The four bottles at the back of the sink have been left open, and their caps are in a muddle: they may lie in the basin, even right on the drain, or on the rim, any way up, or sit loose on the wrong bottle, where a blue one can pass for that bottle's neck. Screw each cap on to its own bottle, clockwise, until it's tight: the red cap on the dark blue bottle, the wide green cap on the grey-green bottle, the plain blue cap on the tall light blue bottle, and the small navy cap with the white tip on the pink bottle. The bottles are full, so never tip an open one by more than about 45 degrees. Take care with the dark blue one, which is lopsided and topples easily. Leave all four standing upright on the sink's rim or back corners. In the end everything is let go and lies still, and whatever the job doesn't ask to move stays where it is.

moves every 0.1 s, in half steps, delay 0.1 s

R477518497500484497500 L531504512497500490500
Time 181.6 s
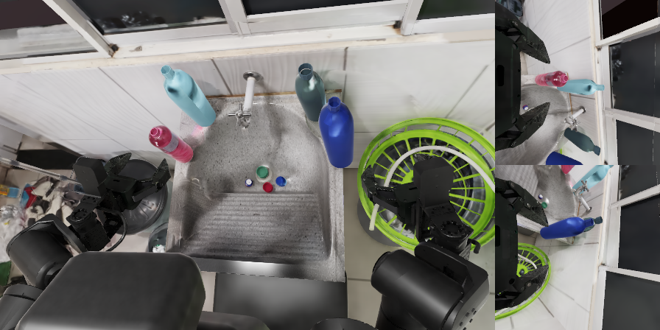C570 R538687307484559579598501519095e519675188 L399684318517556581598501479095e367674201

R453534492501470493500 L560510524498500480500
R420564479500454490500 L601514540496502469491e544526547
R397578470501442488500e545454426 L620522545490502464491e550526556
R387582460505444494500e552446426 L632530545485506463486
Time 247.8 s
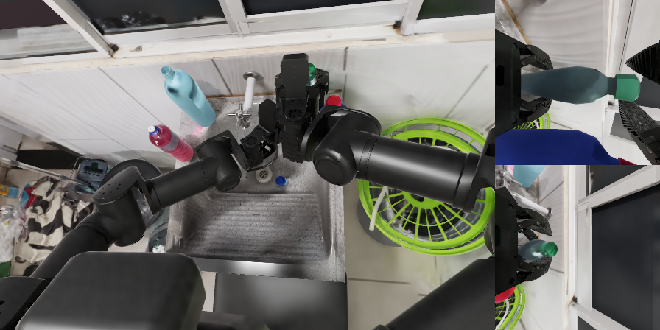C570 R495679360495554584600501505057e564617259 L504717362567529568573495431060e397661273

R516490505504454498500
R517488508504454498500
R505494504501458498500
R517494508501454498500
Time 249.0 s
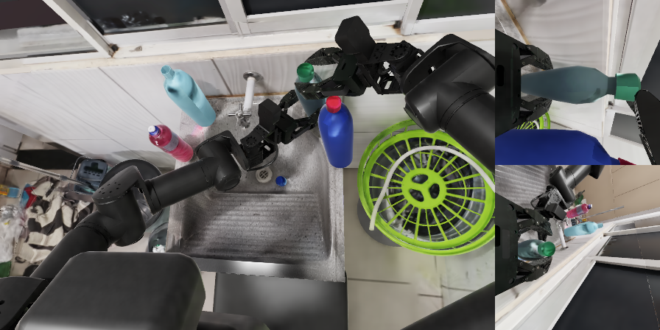C570 R493677357423553536542501591057e566611257 L503717362567529568573495431060e397661273

R502504497501448498500
R505506506501468498478
R501506511501494498477
R503504502501500498482
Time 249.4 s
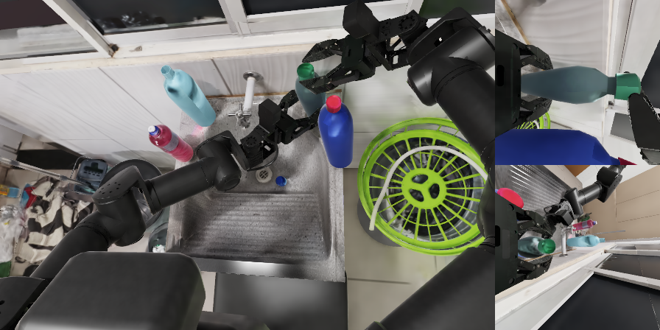C570 R493677357417553515518500598041e559614266 L504717362567529568572495431060e397661273

R505502504501502498493
R508504503501518498500
R509506505500534500500
R510506500498550499500
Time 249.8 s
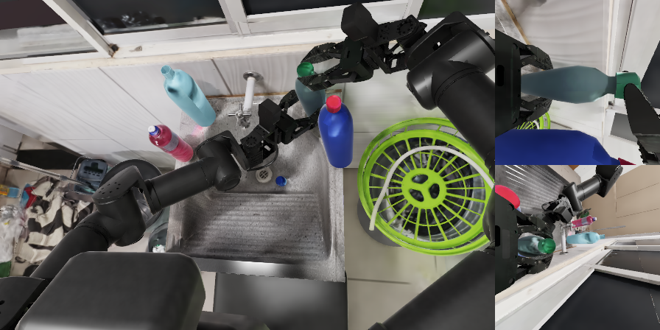C570 R493677358418553523527499596039e561613264 L503717362567529568573495431060e397661273

R512506501498562499506
R511504496498566499500
R512504494498566499500
R512502494498564499500
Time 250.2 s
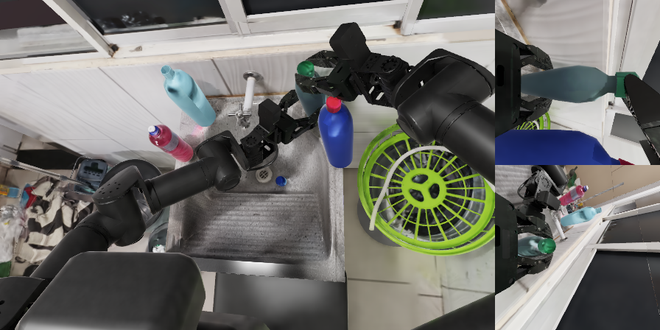C570 R494678360437552557567500574039e570610253 L503717362567529568573495431060e397661273

R511502496498564499500
R508502496498564499500
R505502496500564500500 L496500502
R502502497500564500500 L495500504
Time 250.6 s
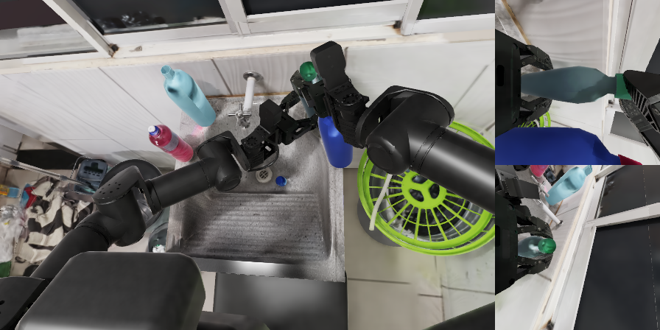C570 R497677361472553580594500533039e570612251 L504717361567529568572495431060e397661273

R501504496500564500500 L494500505
R497502498500552500500 L494500505
R496502499499540502500 L495500506
R499500502499522502518 L496500505
